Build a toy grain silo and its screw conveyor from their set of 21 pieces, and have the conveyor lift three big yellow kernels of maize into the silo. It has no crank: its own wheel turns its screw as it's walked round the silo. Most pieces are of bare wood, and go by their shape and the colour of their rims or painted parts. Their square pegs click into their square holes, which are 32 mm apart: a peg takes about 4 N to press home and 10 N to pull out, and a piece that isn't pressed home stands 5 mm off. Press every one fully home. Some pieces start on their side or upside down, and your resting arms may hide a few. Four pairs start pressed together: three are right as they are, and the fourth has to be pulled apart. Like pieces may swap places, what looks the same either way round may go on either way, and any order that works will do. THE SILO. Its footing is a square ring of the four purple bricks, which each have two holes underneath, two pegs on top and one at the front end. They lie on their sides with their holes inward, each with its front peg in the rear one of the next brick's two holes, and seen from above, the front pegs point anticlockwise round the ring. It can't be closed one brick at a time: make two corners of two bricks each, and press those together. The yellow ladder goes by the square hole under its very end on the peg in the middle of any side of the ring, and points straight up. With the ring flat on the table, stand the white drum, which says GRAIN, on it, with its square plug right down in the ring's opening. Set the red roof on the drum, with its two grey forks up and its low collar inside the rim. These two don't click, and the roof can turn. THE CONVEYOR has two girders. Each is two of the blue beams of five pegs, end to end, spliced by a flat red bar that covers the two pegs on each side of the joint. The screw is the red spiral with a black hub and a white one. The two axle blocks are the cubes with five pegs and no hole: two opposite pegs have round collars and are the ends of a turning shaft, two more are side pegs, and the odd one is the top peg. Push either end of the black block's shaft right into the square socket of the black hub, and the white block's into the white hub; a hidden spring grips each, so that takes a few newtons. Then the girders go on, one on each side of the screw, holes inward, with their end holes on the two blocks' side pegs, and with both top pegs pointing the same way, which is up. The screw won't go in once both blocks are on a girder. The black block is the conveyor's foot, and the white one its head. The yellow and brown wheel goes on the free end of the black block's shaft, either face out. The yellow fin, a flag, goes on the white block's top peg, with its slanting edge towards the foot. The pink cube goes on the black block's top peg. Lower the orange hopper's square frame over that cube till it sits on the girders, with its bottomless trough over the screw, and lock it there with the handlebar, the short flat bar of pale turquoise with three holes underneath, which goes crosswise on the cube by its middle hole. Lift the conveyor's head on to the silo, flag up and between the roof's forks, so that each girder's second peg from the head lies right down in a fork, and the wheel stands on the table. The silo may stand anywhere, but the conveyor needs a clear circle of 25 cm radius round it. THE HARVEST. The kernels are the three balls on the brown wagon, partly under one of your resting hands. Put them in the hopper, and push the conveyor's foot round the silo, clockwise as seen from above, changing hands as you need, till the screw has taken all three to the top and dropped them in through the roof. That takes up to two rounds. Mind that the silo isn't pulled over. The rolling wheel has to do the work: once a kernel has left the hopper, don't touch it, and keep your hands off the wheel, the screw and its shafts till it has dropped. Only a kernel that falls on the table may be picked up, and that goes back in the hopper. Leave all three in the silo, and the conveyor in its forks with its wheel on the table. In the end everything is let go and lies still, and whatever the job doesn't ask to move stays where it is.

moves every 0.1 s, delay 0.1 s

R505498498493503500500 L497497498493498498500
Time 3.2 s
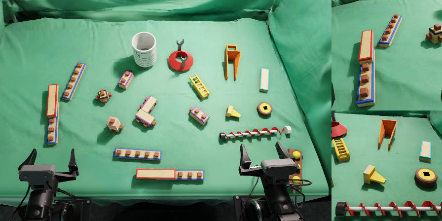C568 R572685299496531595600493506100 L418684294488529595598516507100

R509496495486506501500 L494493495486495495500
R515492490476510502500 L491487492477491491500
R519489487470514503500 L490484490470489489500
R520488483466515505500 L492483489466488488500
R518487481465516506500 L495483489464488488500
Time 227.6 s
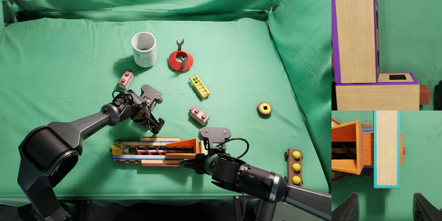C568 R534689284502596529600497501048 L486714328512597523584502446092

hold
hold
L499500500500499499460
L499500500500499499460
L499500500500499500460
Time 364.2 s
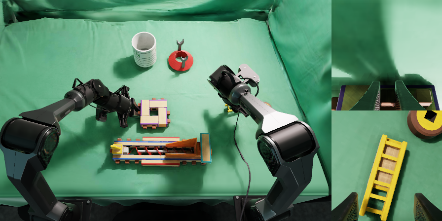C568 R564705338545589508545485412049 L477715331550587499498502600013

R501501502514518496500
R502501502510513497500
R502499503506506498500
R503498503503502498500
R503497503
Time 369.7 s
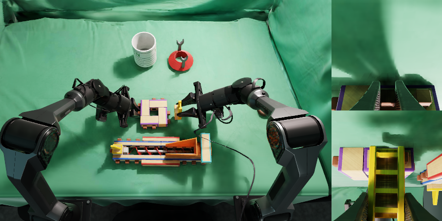C568 R508701330416554494507500400031 L477715331550587499498502600013

R494509506502502503490
R495502504
R496502503
R497502502
R497502502
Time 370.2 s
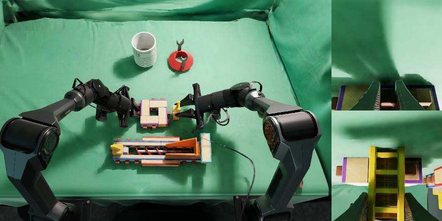C568 R507702331415552496506502400031 L477715331550587499498502600013

R497502502
R498502502
R498501501
hold
hold
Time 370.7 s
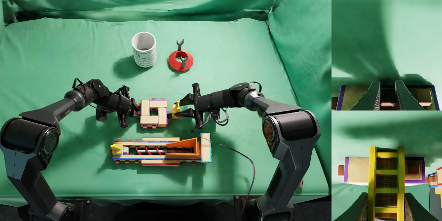C568 R507702332414551497505502400031 L477715331550587499498502600013

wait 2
R500499500
R500496500
R499497501
R497497503501498500490
R497498502
R498498502
R500500501
hold
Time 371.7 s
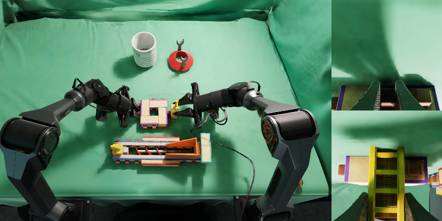C568 R506702332414551497505502400031 L477715331550587499498502600013

hold
hold
hold
hold
hold
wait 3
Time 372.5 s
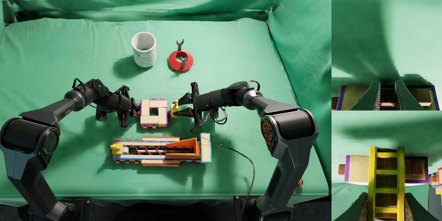C568 R506702333414551496506502400031 L477715332550587499498502600013

R499500500
R498500500
R498500501
R497501500
R496500500
R495500500
R494501500
R494501500
R494501500
R494501500
R495501500
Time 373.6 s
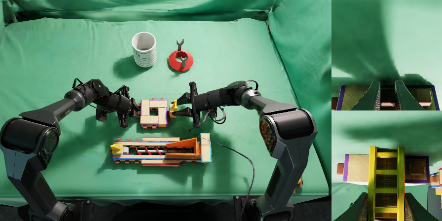C568 R504702332414551496507503400031 L477715332550587499498502600013

R496501500
R497501500
R497501500
R497501500
R498501500
R498501500
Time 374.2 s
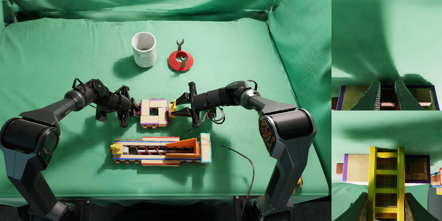C568 R504702333414551496507503400031 L477715332550587499498502600013

R498501500
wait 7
R498500499500500500514
R498500499500500500510
R498500499499500500508
R501494499
R502492500
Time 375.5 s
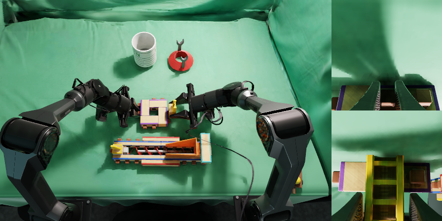C568 R503705332415553496507502400041 L476715332550587499498502600013

R502493500
R503501500500500496500
R505508501500500489500
R506516501501499483500
R506521503502499479500
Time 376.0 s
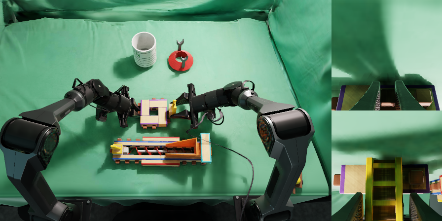C568 R504706332418557495506500400041 L476715332550587499498502600013

R505518504503499482500
R505513505503499485500
R503506505503499491500
R502502505503499495500
R501499505503499498500
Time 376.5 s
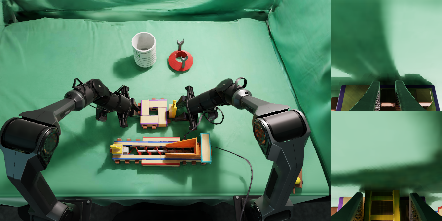C568 R506713332431572494508499400041 L476715332550587499498502600013

R500498505503499498500
R500499505503499498500
R500499504
R500499503
R500499502
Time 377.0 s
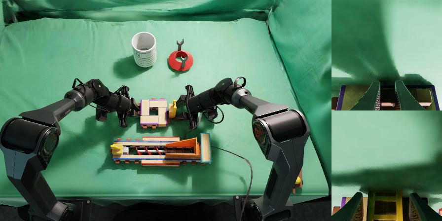C568 R506713332432573495508501400041 L476715332550587499498502600013

hold
R500499501500500500460
R500499500500500500460
R500500500500500500471
R500500500500500500471
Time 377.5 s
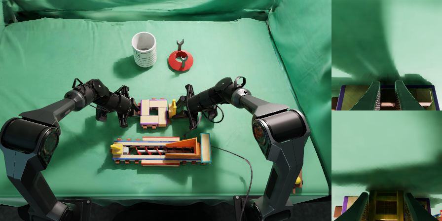C568 R506713333432573496508502400031 L476715332550587499498502600013

R500500500500500500471
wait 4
R499501499500502500490 L500501500
R498501499499503500490 L500502500
R491499496499501502490 L504500498500501499490
R485497493498500503490 L508498496499502499490
R483494495499500504490 L511497495499502498490
R481492497499500504490 L514496494499503497490
R480495491498498504490 L516496493499503497490
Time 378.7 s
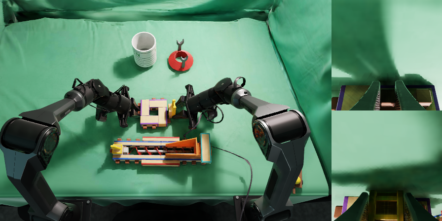C568 R506713333432574496507502400031 L476715332550587499498502600013

R479498486496497504490 L517495492499504497490
R478496483496495505490 L517495492499504497490
R476493480495494506490 L517495492499503497490
R476490484497495506490 L517495492499503497490
R476486489498497507490 L516495492499504497490
R488495494499499503490 L507499497499502499490
R500503500499501500490 L498503501500500501490
R502503501500502500490 L497503501
R504503501 L496503502
R503503501 L496503501
R502503501 L497503501
R502503500 L497503501
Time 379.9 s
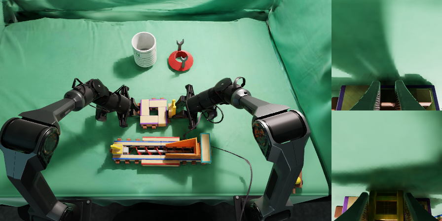C568 R506713333433574497507502400031 L476715332550587499498502600013

R501503500 L497503501
R501503500 L497503501
R501504500 L497503501
R501503500 L498503501
R501503500 L498502501
R501503500 L499502500
R501503500 L499502500
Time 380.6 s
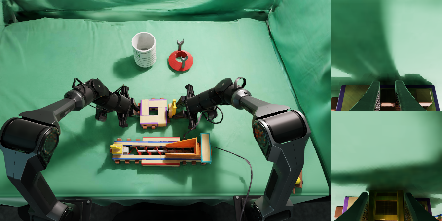C568 R506713333432573497506502400031 L476715332550587499498502600013

R501502500 L499502500
R501502499 L499502500
R501502499
R501502499
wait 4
R498500498 L502500499
R496499497499499500490 L504500498
R489497494498498502490 L509498496500501499490
R483494491498496503490 L513496494499502498490
R482492496500498506490 L516494492499503497490
R481490500501499509490 L520493490498503497490
R481494491498499505490 L521493490499503496490
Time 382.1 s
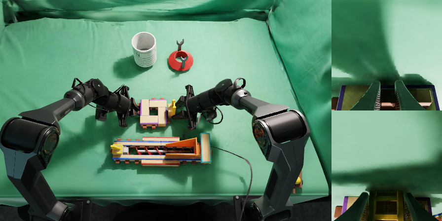C568 R505713333430572498505502400031 L476715332550587499499502600013

R480499482496498501490 L523492489498503496490
R477495478495494498490 L522492489498504496490
R476491475495489498490 L522492489498503496490
R477486483497487503490 L521492488499504497490
R477481491500487508490 L521492489499504497490
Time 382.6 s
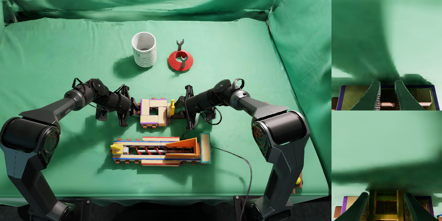C568 R505713333433574498503500400031 L477715332550586499499502600013

R480487490500490509490 L522492489499504496490
R484493488499495509490 L521492489499504496490
R493497494500498504490 L509497494500502499490
R502501499501501499490 L497501500500499501490
R504501500500500497490 L497501500
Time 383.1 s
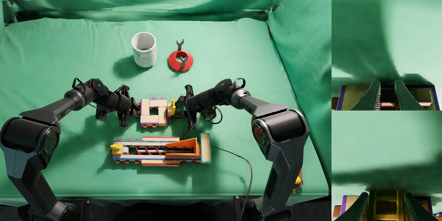C568 R505713333430572497506501400030 L477715332550586499499502600013

R506502501500501497490 L497502500500499501490
R505501500 L497501500
R504501500 L498501499
R504501499 L499501498
R504501499 L499501498
R504501499 L499501498
R504501499 L499501498
R503501499 L499501498
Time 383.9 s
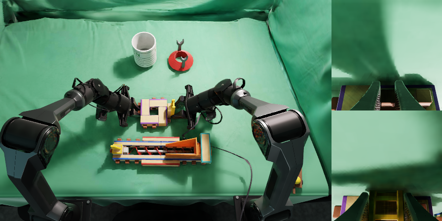C568 R505713333431572497505501400030 L477715332550586499499502600013

R503501500 L499501498
R504501500 L499501498
R503501500
R503501500
R503501501
